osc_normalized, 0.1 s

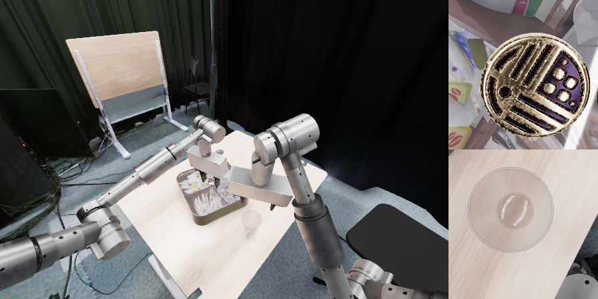R 441 -99 204, 34 -10 -93, -30 -95 0, 78. L 642 57 78, 10 -6 -99, -51 -86 0, 58. Base. Camera 80 1 675, 80 0 -61, 0 -100 0

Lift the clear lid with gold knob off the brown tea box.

[0.000, 0.000, 0.000, 0.000, 0.000, 0.000, -0.99, -0.003, -0.004, -0.002, -0.005, 0.005, -0.002, -0.49, 0.000, 0.000, 0.000]
